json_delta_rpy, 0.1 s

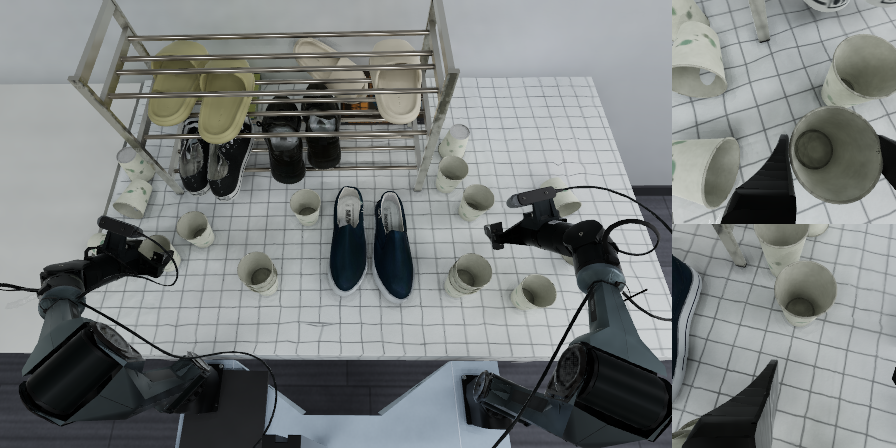R 343 -356 123, 52 16 -84, 28 -96 -1, 99. L 264 428 96, 56 -17 -81, -29 -96 0, 72. Camera 1 -4 869, 41 3 -91, 4 -100 -2

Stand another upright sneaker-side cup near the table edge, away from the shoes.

{"right": {"position": {"x": 10.4, "y": 5.5, "z": -0.7}, "rotation": {"roll": 0.0, "pitch": -0.3, "yaw": -0.8}}, "left": {"position": {"x": -7.3, "y": -5.2, "z": 1.3}, "rotation": {"roll": 0.3, "pitch": -0.2, "yaw": 0.3}, "grip": 0.70}}
